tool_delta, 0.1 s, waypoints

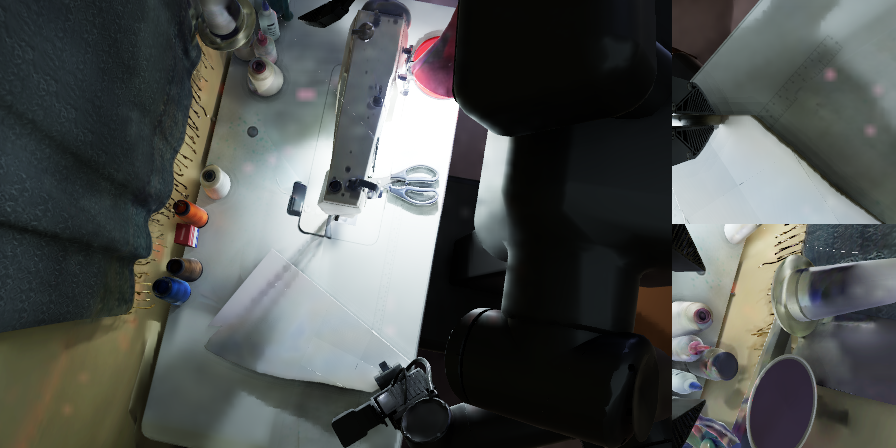R -78 883 556, -80 59 -10, -11 1 99, 103. L 111 1108 -148, 0 100 0, -51 0 86, 9. Camera 1141, 0 99 15, 100 0 0

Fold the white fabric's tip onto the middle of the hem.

L485510500500500490491
